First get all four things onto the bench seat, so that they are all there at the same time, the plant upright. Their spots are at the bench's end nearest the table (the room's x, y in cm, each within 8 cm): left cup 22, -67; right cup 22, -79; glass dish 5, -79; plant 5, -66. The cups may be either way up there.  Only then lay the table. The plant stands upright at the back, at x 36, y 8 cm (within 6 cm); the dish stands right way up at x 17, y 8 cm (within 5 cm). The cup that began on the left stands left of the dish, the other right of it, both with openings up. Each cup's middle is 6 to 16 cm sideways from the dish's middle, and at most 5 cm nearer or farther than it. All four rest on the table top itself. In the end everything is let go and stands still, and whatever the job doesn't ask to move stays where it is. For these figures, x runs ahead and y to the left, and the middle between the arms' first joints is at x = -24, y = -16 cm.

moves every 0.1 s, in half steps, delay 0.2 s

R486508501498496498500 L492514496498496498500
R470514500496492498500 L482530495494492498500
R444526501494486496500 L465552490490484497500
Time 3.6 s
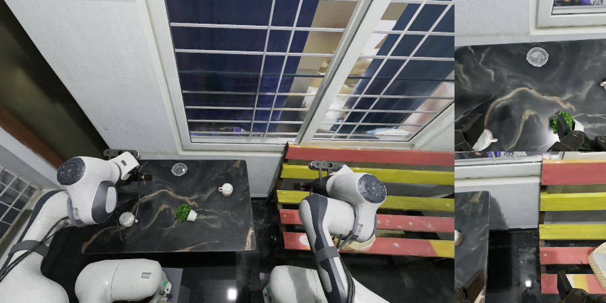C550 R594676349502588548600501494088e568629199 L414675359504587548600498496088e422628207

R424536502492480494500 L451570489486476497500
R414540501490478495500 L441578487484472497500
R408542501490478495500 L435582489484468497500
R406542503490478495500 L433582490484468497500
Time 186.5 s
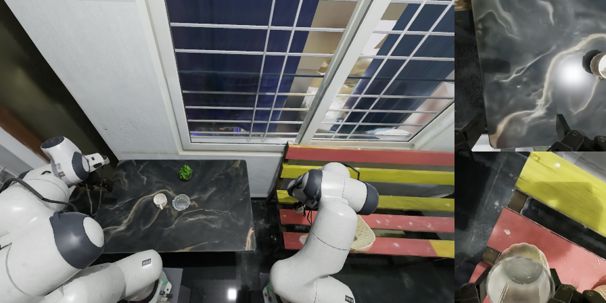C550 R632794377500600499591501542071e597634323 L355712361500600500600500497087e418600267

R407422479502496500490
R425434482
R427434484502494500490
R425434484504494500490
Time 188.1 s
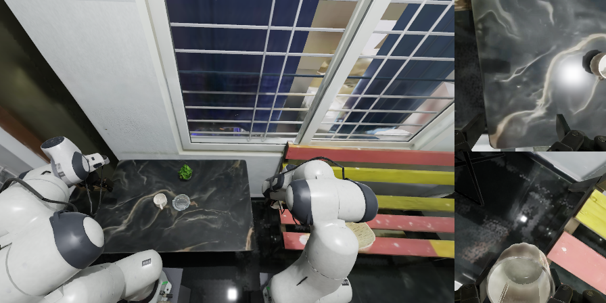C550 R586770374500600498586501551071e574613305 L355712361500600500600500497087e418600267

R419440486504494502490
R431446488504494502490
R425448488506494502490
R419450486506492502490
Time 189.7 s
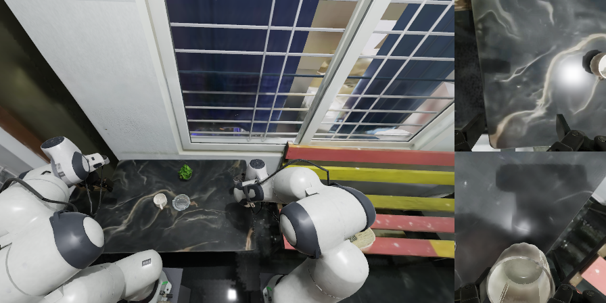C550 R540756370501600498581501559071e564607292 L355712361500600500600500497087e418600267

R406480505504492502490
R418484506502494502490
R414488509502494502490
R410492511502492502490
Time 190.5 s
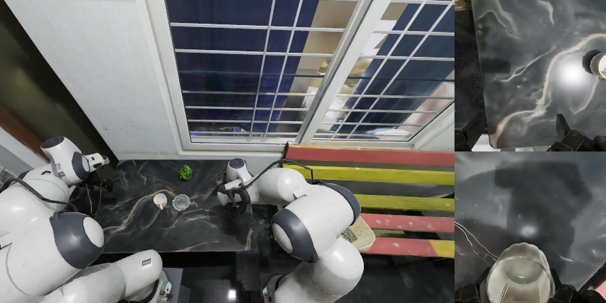C550 R516753369500600499577500563071e558608292 L355712361500600500600500497087e418600267

R398490509502492502490
R412490509502494502490
R408490509502492502490
R406490509502492502490
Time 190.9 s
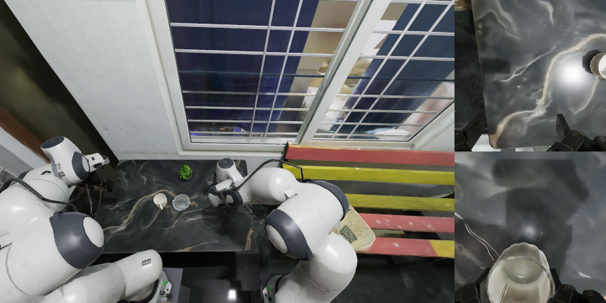C550 R503753369500600499575500566071e554610294 L355712361500600500600500497087e418600267

R398488509502492502490
R412488509502494502490
R408492507502492502490
R404494507502492502490
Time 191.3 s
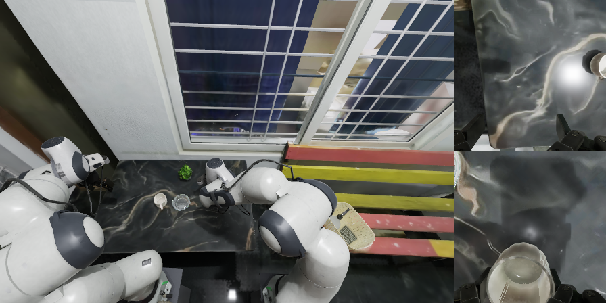C550 R492752368501600499574500568071e550612296 L355712361500600500600500497087e418600267

R400496507500492502490
R420496508500494502490
R434510510500494504490
R451522511
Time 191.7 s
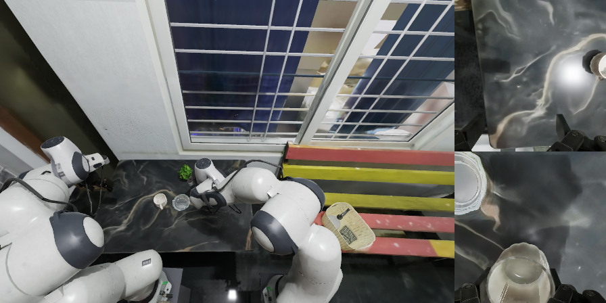C550 R481752368501600499572500570071e545615298 L355712361500600500600500497087e418600267

R458528510
R460526510
R460518510504496504490
R464514510504496506490
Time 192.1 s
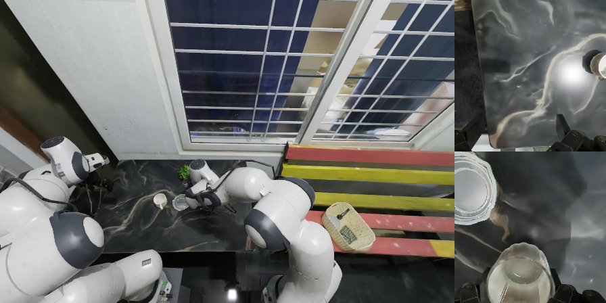C550 R476756368502600498571500571071e542618301 L355712361500600500600500497087e418600267

R470510510504498506490
R474508509504498506490
R476508509504498506490
R477510511504498508490
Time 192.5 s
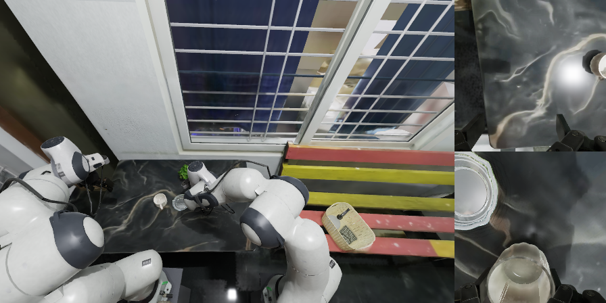C550 R474760368503600498571500571071e540621303 L355712361500600500600500497087e418600267

R477508511504498508490
R477504511504498508490
R478500509504498506490
R478500509504498506490
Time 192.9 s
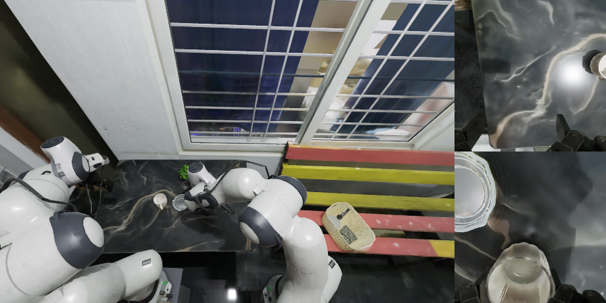C550 R474762368502600498571500571071e539622303 L355712361500600500600500497087e418600267

R478500509504498506490
R478500509504498506490
R482500505502498506490
R486500503
R492500500
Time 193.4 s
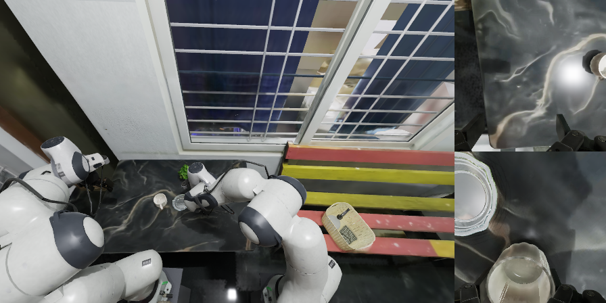C550 R473762369501600499570500571071e539622304 L355712361500600500600500497087e418600267

hold
hold
hold
R504500502
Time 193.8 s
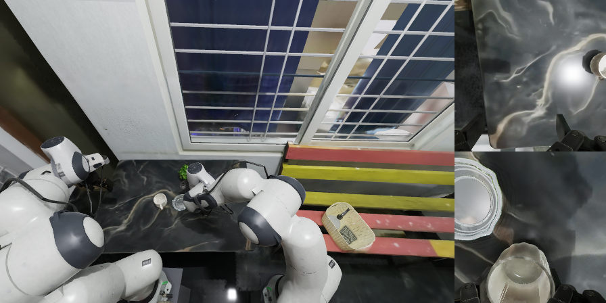C550 R471762369500600500570500572071e538622304 L355712361500600500600500497087e418600267

hold
hold
hold
hold
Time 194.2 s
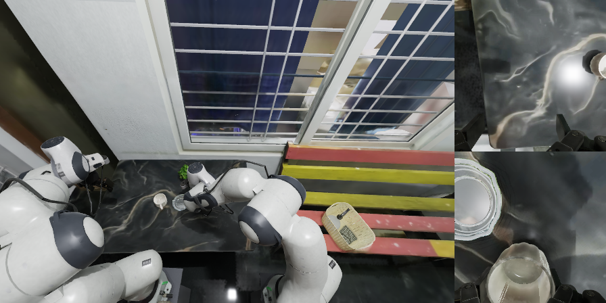C550 R471762369500600500570500571071e539622304 L355712361500600500600500497087e418600267

hold
hold
R502500498500498500518
R502500498500498500517
R502500498500498500518
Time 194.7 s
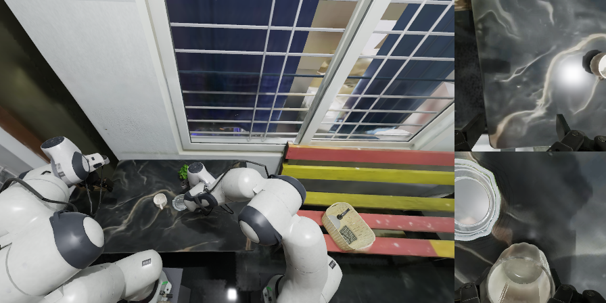C550 R471762369500600500570501571071e539622304 L355712361500600500600500497087e418600267

R500498498500500500511
R500498498
hold
hold
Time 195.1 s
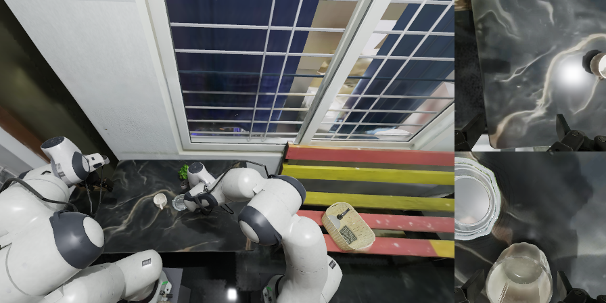C550 R471762369500600500570501571088e539622304 L355712361500600500600500497087e418600267

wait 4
R500482498
R502466498
R504426496
R510390491
R529364476
R546350463
R565358448
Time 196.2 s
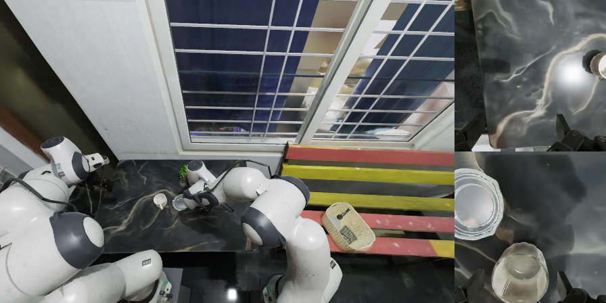C550 R471754370499600501570500572088e541619301 L355712361500600500600500497087e418600267

R579370436
R573400438
R561426445
R540458458
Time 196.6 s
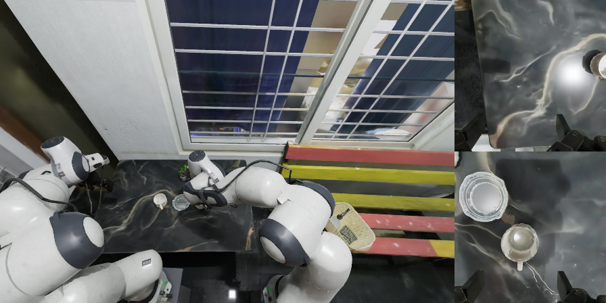C550 R477734367500600502570499571088e550610291 L355712361500600500600500497087e418600267

R522482471
R513496479
R507500484494500500500
R505498486
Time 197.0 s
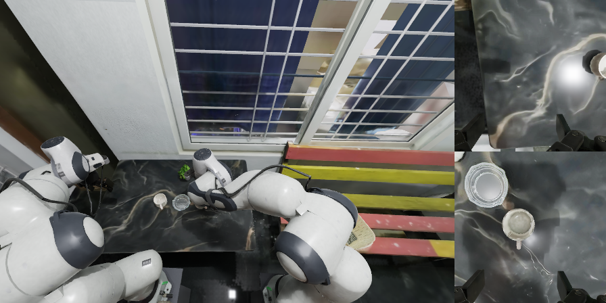C550 R483727363500600502570498571088e556606283 L355712361500600500600500497087e418600267

R503496488
R503496490
R504496492
R504494496
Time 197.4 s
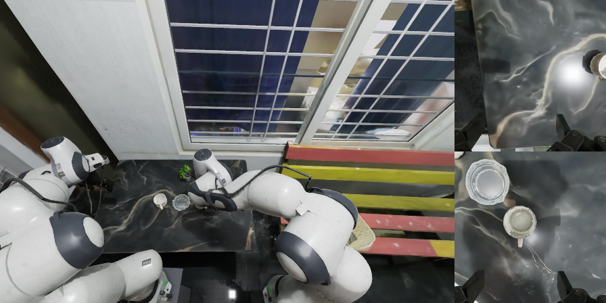C550 R483727362500600501570500571088e556606283 L355712361500600500600500497087e418600267

R502494496
R502496498
hold
hold
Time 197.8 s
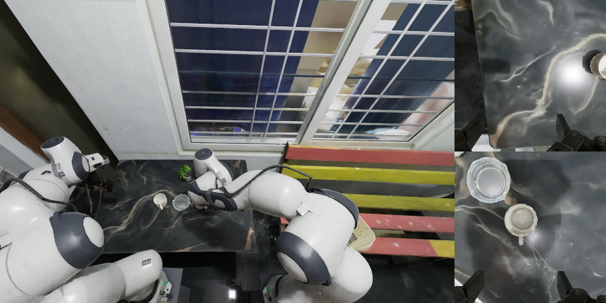C550 R483727361500600500570500571088e556605283 L355712361500600500600500497087e418600267

hold
hold
hold
hold
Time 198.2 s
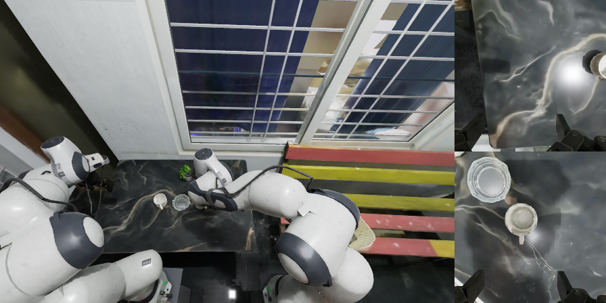C550 R484727361500600500570500571088e557605283 L355712361500600500600500497087e418600267

hold
hold
hold
hold
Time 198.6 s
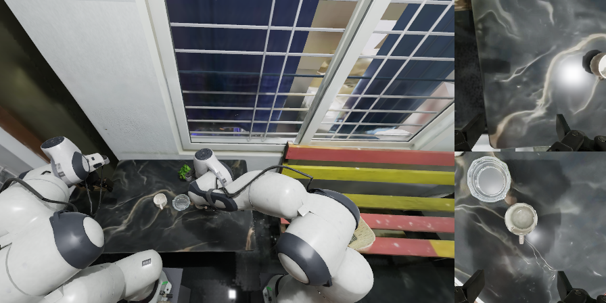C550 R484727361500600500570500571088e557605283 L355712361500600500600500497087e418600267

hold
hold
hold
hold
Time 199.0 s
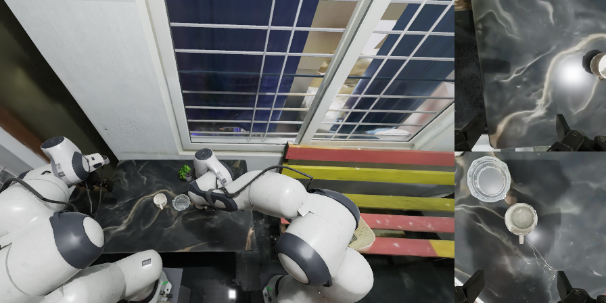C550 R484727361500600500570500571088e557605283 L355712361500600500600500497087e418600267

hold
hold
hold
hold
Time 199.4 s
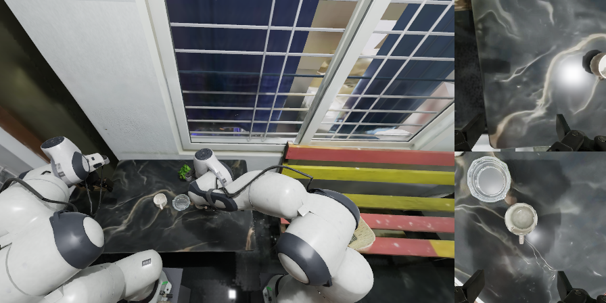C550 R484727361500600500570500571088e557605283 L355712361500600500600500497087e418600267

done
